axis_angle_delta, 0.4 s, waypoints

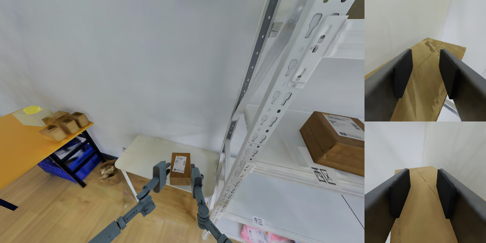R 660 -81 100, 94 9 -34, -34 1 -94, 37. L 666 82 102, 79 -32 -52, 54 -2 84, 38. Base. Camera 168 -1 883, 80 -1 -61, 0 -100 1

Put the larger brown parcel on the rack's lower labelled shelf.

right position: -2.3 0.6 0.3; rotation: 0.93 0.03 -0.37 0.2; gripper: 3.6
left position: -2.2 0.6 0.3; rotation: 0.06 -0.22 -0.97 0.1; gripper: 3.6
base: 0.0 0.0 0.0
